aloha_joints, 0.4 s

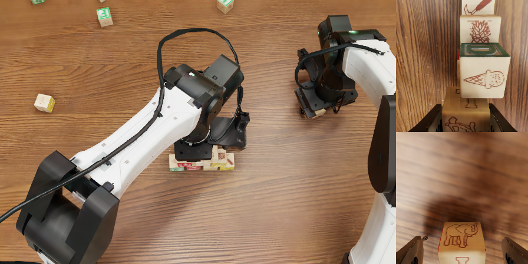R joints 1 121 85 -56 0 -17, 382 -245 21, -2 0 -100, 31 -95 -1, 65. L joints -39 110 85 -67 -1 50, 277 32 95, 0 1 -100, -100 0 0, 30. Camera 28 30 890, 33 -1 -94, -3 -100 0
[-0.674, 1.911, 1.491, -1.167, -0.017, 0.880, 0.30, 0.009, 2.106, 1.475, -0.975, -0.007, -0.289, 0.66]

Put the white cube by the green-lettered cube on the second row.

[-0.675, 1.908, 1.465, -1.165, -0.011, 0.868, 0.18, 0.009, 2.106, 1.475, -0.975, -0.007, -0.289, 0.66]
